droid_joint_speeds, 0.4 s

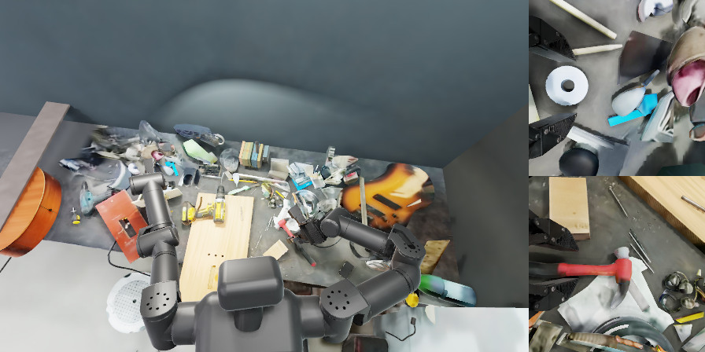R joints -64 -67 90 -119 -102 49 -26, 325 -187 41, 12 28 -95, 57 -80 -16, 43. L joints -57 16 10 -39 -17 70 -20, 603 463 34, 37 9 -93, 22 -97 0, 76. Camera 32 -40 1308, 44 -1 -90, -3 -100 0

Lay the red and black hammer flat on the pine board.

[0.02, 0.03, 0.02, 0.03, 0.06, -0.02, 0.04, 0.59, -0.04, 0.00, 0.02, 0.16, 0.02, -0.12, 0.05, 0.29]
